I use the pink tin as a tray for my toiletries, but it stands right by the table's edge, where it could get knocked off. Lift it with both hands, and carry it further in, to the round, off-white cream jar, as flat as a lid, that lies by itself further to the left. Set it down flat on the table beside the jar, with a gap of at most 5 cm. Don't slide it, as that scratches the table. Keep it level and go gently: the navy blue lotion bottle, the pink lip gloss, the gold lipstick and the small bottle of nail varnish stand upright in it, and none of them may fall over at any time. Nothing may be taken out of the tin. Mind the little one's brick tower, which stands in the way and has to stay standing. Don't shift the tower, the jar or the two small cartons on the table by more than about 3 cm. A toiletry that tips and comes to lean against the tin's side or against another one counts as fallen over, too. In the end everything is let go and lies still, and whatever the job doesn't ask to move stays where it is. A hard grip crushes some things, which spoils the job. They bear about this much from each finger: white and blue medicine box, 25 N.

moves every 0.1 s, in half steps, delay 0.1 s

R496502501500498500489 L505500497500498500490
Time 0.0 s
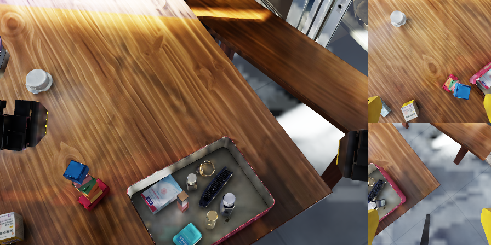C563 R570624299506587549599501487093 L434625315505587550599502487093

R493504503500498500489 L509500495500498500490
R476516512502490500484 L532504481500488500484
R458528519504482501489 L554506468502482500489
R434546532510470502484 L580516448504468501484
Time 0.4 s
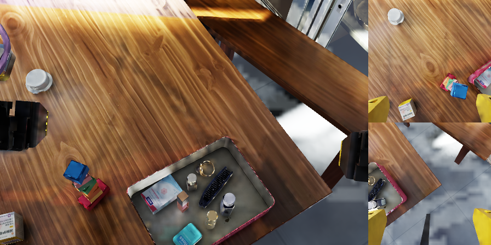C563 R568626300504588548599501490075 L437626314505588548599501488076

R420550539518464501489 L588520438510454502489
R411558546524458502483 L588544436512442500484
R410562554528454503488 L581562441514430500489
R411572558530452505483 L571588451516422501484
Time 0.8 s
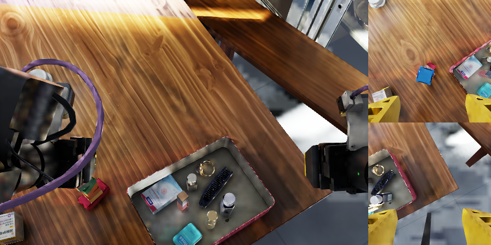C563 R556640303494588546600502507054 L457634302499589546600503495055

R413580560532450505489 L568602459518418499489
R415586561534450506492 L562624466520418499492
R417588561535450508500 L564640470523422498500
R427574559535454508500 L554630479523432496500
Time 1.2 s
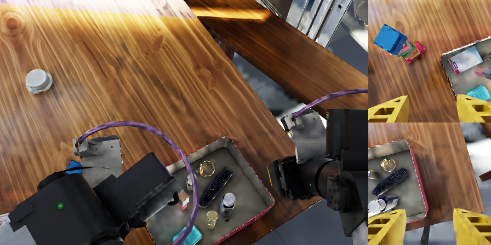C563 R544660308482586547595503530040 L471654291482588543597509522041

R438564557531460507500 L545614485523440494500
R453534549527470507500 L529568499524456492500
R465510539523478506500 L516538503519470493500
R475492528519484505500 L503510507517482497500
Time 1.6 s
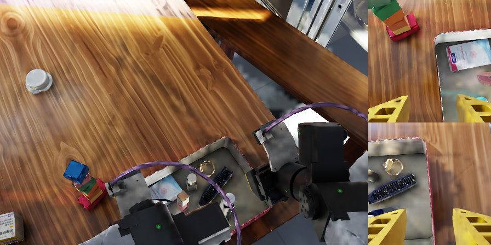C563 R537673313473582550589502545039 L479673287473587542589506545040

R481490519513488506500 L495500507512490502500
R482494509507490505500 L489498504509494508500
R483498505505490505500 L485498504507498509500
R485500504503492505500 L483498503506500511500
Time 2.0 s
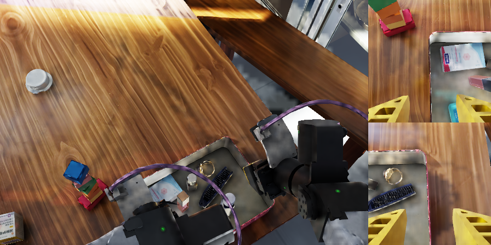C563 R536672315471579554588500547039 L481674288475587543586500551040

R485500504503492505500 L484498501506500511500
R488500502501494504500 L486498502504500511500
R490500500 L488498500503500509500
R494500499 L488498498501500508500
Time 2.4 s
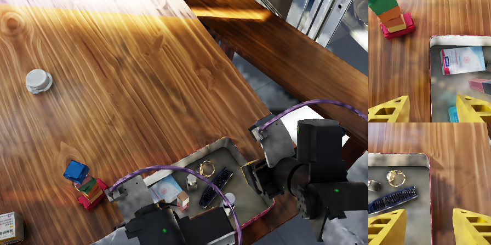C563 R535672316469578554587501549039 L480674288473585546586500551040

L488498496499500506500
L491498494
L492500497
L494500497
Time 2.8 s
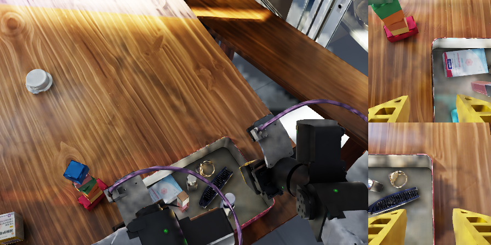C563 R534672316467578554586501550039 L479674288471584546586502551040

hold
hold
hold
hold
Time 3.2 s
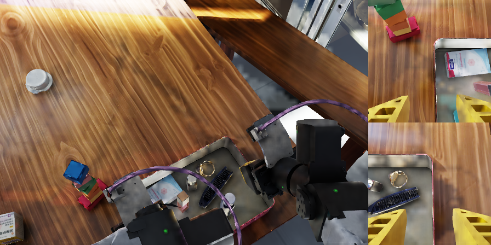C563 R534672316467578554586501550039 L479674288470584546586503551040

R502510500 L502508500
R504518501 L504518501
R504532503 L508532503
R505540507 L515542507
R505542509 L523548510503502494500
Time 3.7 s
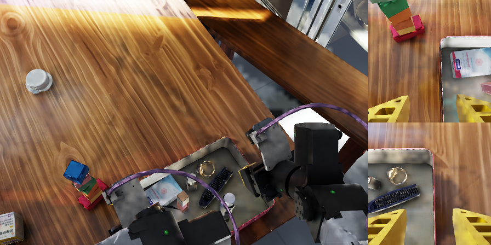C563 R534676315467578553586502550039 L477677287468583545586506551040

R506538511 L524548512504502490500
R506530513506500499500 L526542513504502488500
R504524513508500499500 L526538513504502488500
R504522513508500499500 L526534513504500488500
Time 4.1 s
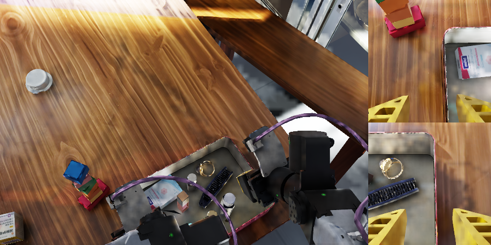C563 R534683314468579552586502551039 L477684287467583544586507551040

R504522511506500501500 L522534512504500490500
R506520513 L523532510504500490500
R504518511 L521532510504502490500
R504516511 L521528510504502490500
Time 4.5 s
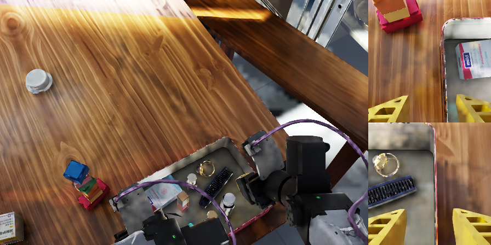C563 R534688315467579552586502551039 L477688287467583544586507551040

R505514509 L521524510504502490500
R505508509 L523518510504500490500
R505504507 L521514510504500490500
R505500507 L519510509503500492500
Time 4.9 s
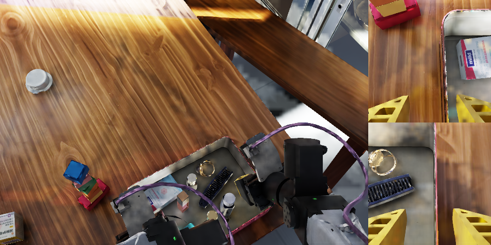C563 R534690315467578553586502551039 L477691287468583545586506551040

R505500505 L517508509503502492500
R506502503 L517506509503502492500
R506502503 L515506509503502494500
R506502503 L515504509503500494500
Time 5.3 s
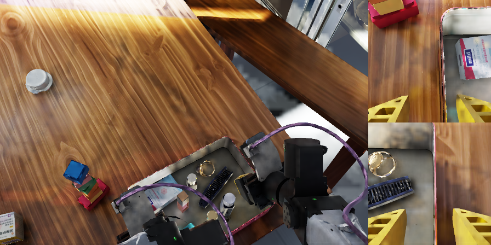C563 R534690316467578553586501552039 L478692288468584545586505551040

R504500503 L513502506
L509500506
L508498503
L506498503
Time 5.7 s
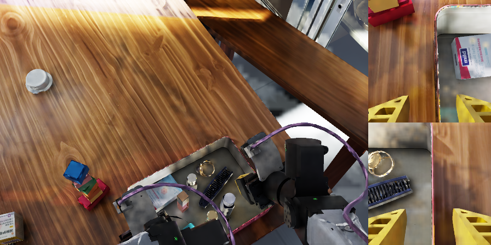C563 R535691316467578553586501551039 L479693288470584545586503551040

L504498503
L504498503
L502498502
L504496503
L504496503
L504496503
hold
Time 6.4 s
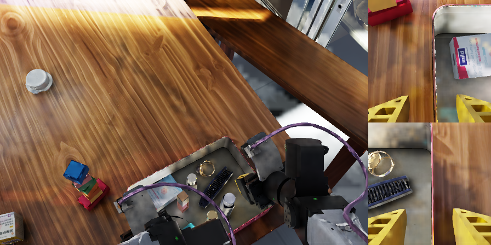C563 R535691316467578554586501551039 L480693288470584546586503551040

hold
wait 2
R502500500500502500495 L498500500498500500495
R504500503500502500495 L500500500498502500495
R504500503500502500493 L500500500498502500493
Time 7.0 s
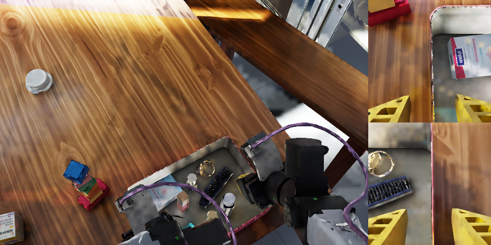C563 R535691316467578554586501551036 L480692289470584546586502551037

R504500503500502500493 L500500498500502500493
R502498502500502500493 L500500498500500500493
R502498502500502500493 L500500498500500500493
R502498502500502500493 L498500500500500500493
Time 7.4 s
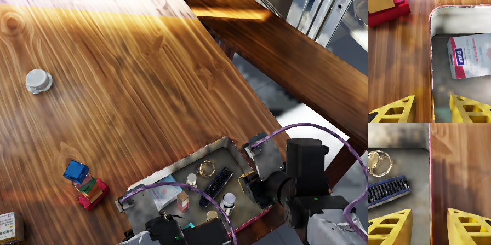C563 R535691316467578554586501551027 L480692289470584546586503551027

R502498502500502498493 L500500500500500500493
R502498502500502498493 L500500500500500500493
R502498502500502498493 L500500500500500500493
R500498502500502500493 L500500500500500500493
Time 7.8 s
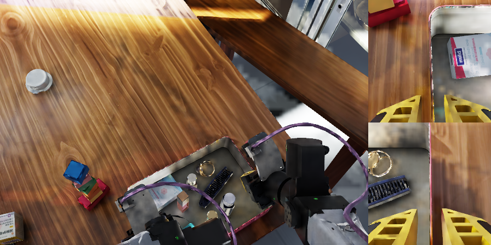C563 R535691316467578554586501551017 L480692289470584546586503551016

R502498502500502500494 L500500500500500500494
R502498502502500498495 L500500500500500500495
R502498502502500498495 L500500500500500500495
R502498502502500498495
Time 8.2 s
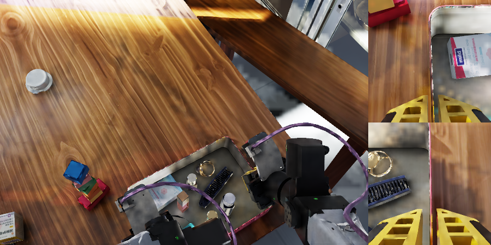C563 R535691316467578554586502551007 L480692289470584546586503551004

R502498502502500498495
R500498500
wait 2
R498496500500500500506 L498496498
R498492500 L498494498
R500484500 L498484500
R502474500 L498476500
R502466500 L498468498
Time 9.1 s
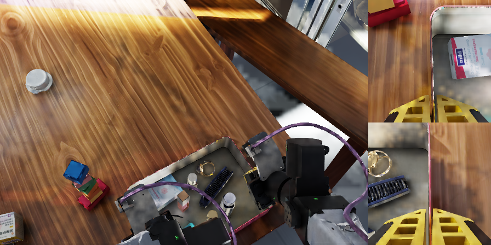C563 R535691316468578554586501550002 L480692289470584546586502551002

R500458500 L498460498
R498456502 L498460500
R499458504 L498464502
R499464504 L498472502
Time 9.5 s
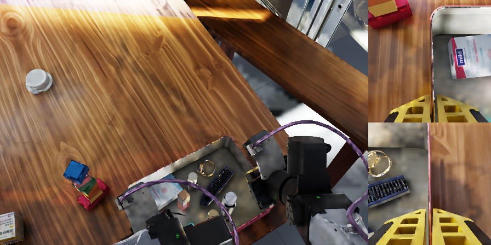C563 R535689316468579553587501550002 L480690288470584545586503551002

R499470504 L498476502
R499472504 L498480502
R499472504 L498480502
R499470506 L498480502
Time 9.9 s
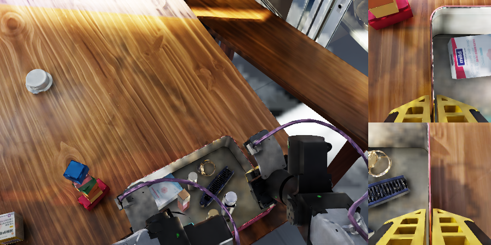C563 R535688316468579553587502550002 L480689288470584545586504551002

R499472504 L498480502
R499474506 L498482502
R499482506 L498488502
R497490506 L498494502
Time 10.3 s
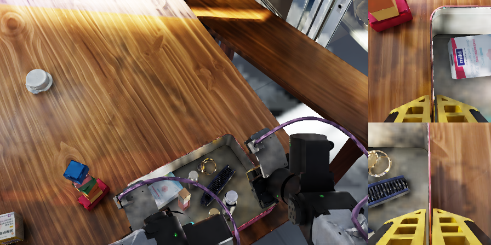C563 R536686315469579553587501550002 L480687288471584545586503551002

R497494506
R497494506
R497494506
R497496506
R497496506
R497496504
R497496504
R497498504
R497498504
R497498504
R497498504
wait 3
R499498504
R501498504 L496502497
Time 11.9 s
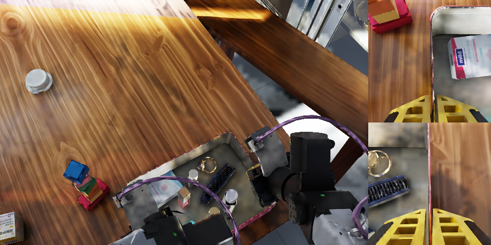C563 R536685316469578554587501550002 L480686289471584546586502551002

R505498509 L500502502
R506498511 L501502506
R511498522 L508500515
R513500531 L512502524
R521504544 L522502538
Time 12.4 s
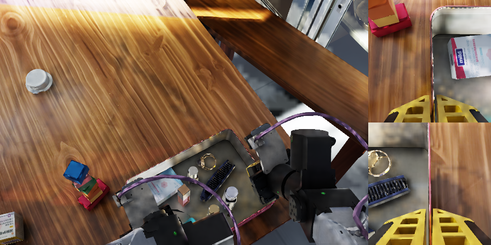C563 R535683318468577555586500551002 L480685290470583548586501551002

R530510550 L529508547492504501500
R536514561494504501500 L534512564490504498500
R539514571494504499500 L536514575490506498500
R534512585494506499500 L531516594492510497500
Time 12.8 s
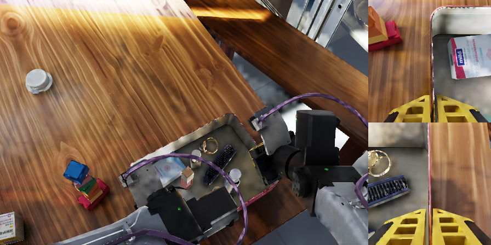C563 R537681327466576555586501551002 L482683299469582548585502552002

R531512592494510497500 L527516606492512497500
R522514597494514497500 L513518618492516497500
R516518598494516497500 L506520625490520496500
R501522593492520497500 L489524628490524496500
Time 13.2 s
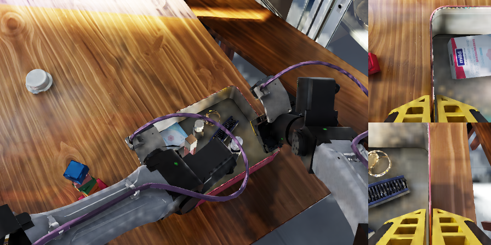C563 R539680344466575557586501550002 L483681317469581549586502551002

R489526587490522496500 L475528626488526496500
R475530579488526496500 L458532621488528496500
R465530573488526496500 L448532619490528496500
R451530563491528494500 L435534611491530494500
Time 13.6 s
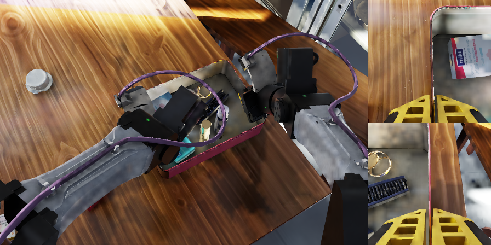C563 R533680359469575559589501545002 L475681336472582550589503546002

R442530555491528494500 L428532604493530495500
R434528546491528494500 L420532592495530495500
R426526540493526495500 L415530585497528495500
R426524530495524495500 L415530573499526494500
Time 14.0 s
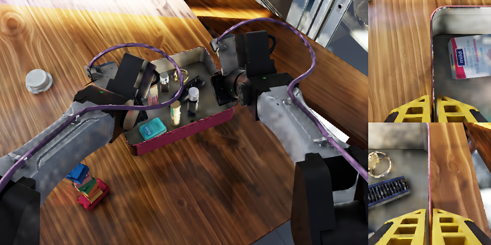C563 R518682368474576559592502538002 L459682349475584549592504539002

R425522524495522493500 L416530563501524494500
R430520519497520493500 L421530550501522494500
R433520515497518493500 L426530542503520494500
R444520507497516493500 L440532533503518494500
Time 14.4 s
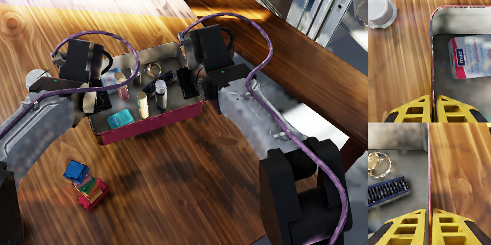C563 R502682372476577559594503534002 L442682355477585548594505535002

R453522504497514491500 L449532526503516492500
R467522503497512491500 L464534522503516492500
R475522504497510491500 L474532520505514493500
R487524506499510492500 L487534520505514493500
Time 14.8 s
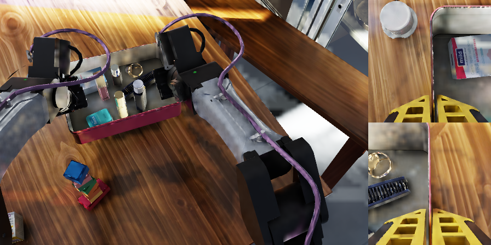C563 R491683371477578559595503532002 L431683356478585547594505533002

R495528507499510494500 L494538521505514493500
R505532507499510494500 L502540523507514495500
R509534510501510494500 L508542524507512493500
R512536510501510494500 L512544524507512493500
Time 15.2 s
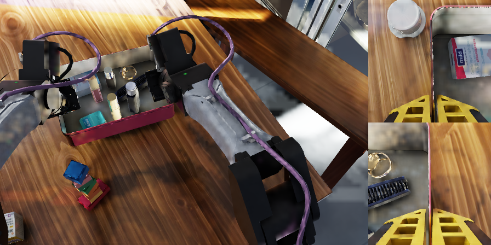C563 R488685371478578558595503532002 L428685355479586547594505533002

R514536511501510494500 L512544526507512495500
R514536513503510494500 L512542526509512495500
R512536510503510494500 L510542526509512495500
R512534510503510496500 L508540526509512495500
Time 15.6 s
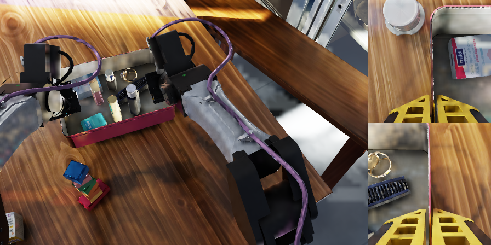C563 R488687371479579557595503532002 L428688355480586546594504533002

R512532510503510496500 L510538526507512497500
R512530510503508496500 L510534524507512497500
R512530510503508496500 L508532524507510497500
R511528510505508497500 L507530521507510497500
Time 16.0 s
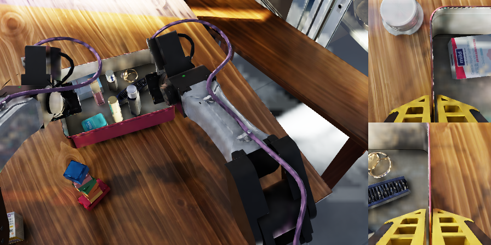C563 R488688371479579558595502532002 L428689355480586547594504533002

R511528510505508497500 L507530521507510497500
R511528510503508496500 L507530521507510497500
R511524508503508496500 L507526519505510497500
R509514508502506498500 L508514515506508499500
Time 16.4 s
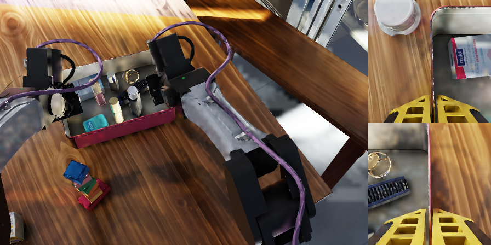C563 R489690371480579558595501531002 L429691357481586548595503532002

R508510503 L507504509504508499500
R506508501 L505504505
R506506499 L504502503
R506506499 L506502501
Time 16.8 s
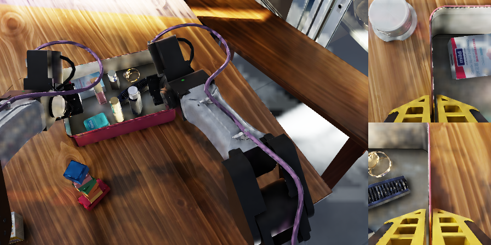C563 R489690372481578560596500529002 L429692358482584551596502530002

R504504499 L504502499
R504504499 L505500497
R502504498 L503500496
R502504498 L503500496
R500504498 L503500496
R500504498 L503500496
R500504498 L503502496
R500504498 L503500496
R500504498 L503500496
R500504498
R500504498
R500504498498500500537 L502500500500500500538
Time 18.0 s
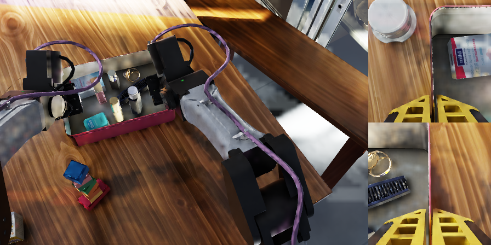C563 R489690372482578560596501529002 L429692359483584551596502529002

R500504498498500500537 L502500500500500500538
R503506494496500497521 L499494506504494499522
R504512488495498495500 L498490512509492497500
R506512489495498495500 L496490513509490497500
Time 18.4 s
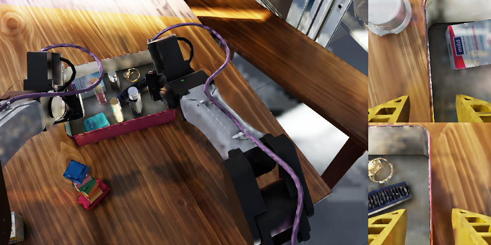C563 R488689373481576562596502528038 L429694356485586548597504525039

R506510489495498495500 L498490514508492499500
R506506491495498495500 L496484513508492499500
R506500489495498495500 L496478512508494499500
R506488491495500495500 L496468512506496501500
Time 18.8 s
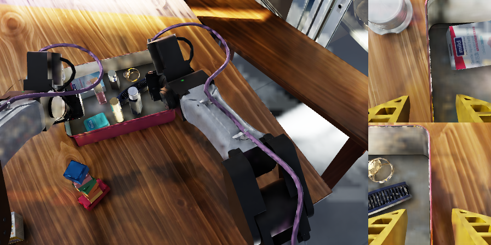C563 R488689373481576562596502528038 L429694356485586548596502526039

R506476491495500495500 L496456512506496501500
R503458492 L496440512506496501500
R505448493 L496424512508498501500
R506436491 L496408512508498501500
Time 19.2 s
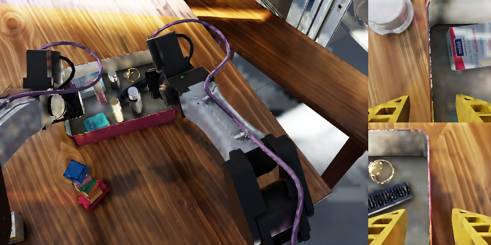C563 R489687373482577561596501528038 L429693357485587547596502527039

R506424489 L497394508508498501500
R506412489 L497384508508498501500
R508408487 L497384504508498501500
R509420485 L496402497
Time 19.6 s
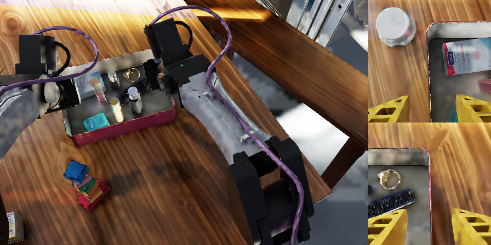C563 R488679374482577561596501527038 L429683359485586549596502527039

R509434481 L497420493
R509454481 L497440491
R509468481 L497452493
R509474483 L496454497
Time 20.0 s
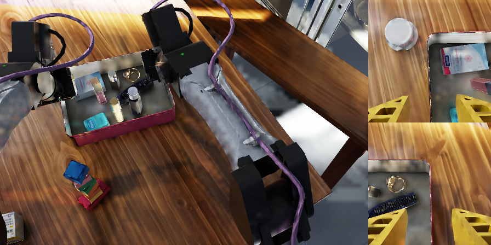C563 R488672374482577561596501527038 L429677358485586548596502527039

R508474487 L498452502508498501500
R508472489 L497450504508498501500
R506470491 L497450506510498502500
R503470492 L497456506510498502500
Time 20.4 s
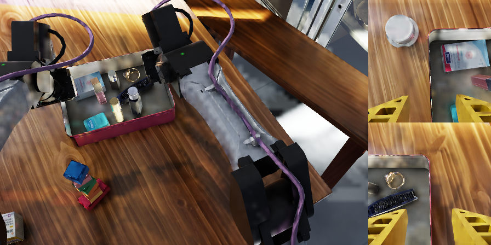C563 R489673373483579559596500527038 L429676358485587547596502527039

R503468494 L498470502506498501500
R502468498 L498490500
R500474500 L498504500
R500486500 L498508498
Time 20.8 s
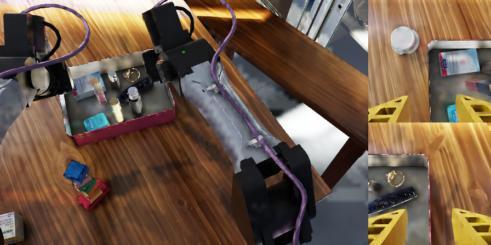C563 R489670372483579559596500527038 L429670358484585551596501528039

L498506500
R500506500 L498506502
R500508500 L500506502
R500508500 L500506502
R500508500 L500506502
R500508500 L500506502
R500508500 L500506502
R500508500 L500506502
R500508500 L500506502
R500508500 L500506502
R500506500 L500506502
R500506500 L500506502
R500506500 L500504502
R498506500 L500504500
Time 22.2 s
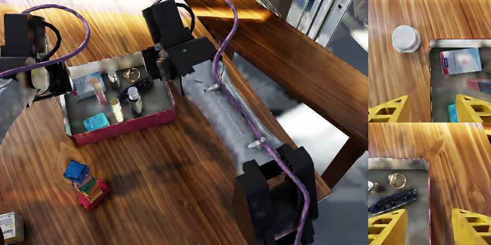C563 R489668372483578560596500528038 L429670358484585550596501528039

R500506500
R500506500
R500506500
R498506500
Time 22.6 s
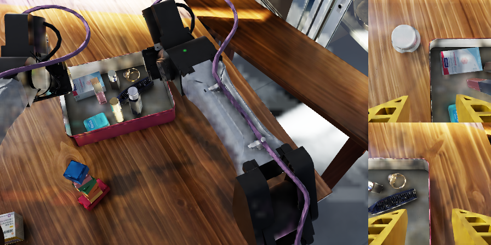C563 R489668372483578560596500528038 L429671358484585550596502528039

R500506500
R500506500
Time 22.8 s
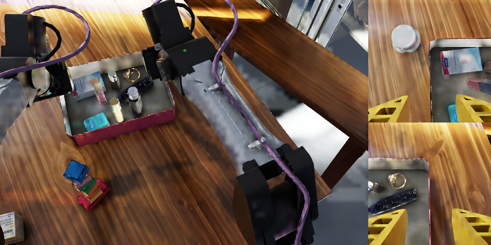C563 R489668372483578560596500528038 L429671358484585550596502528039

done
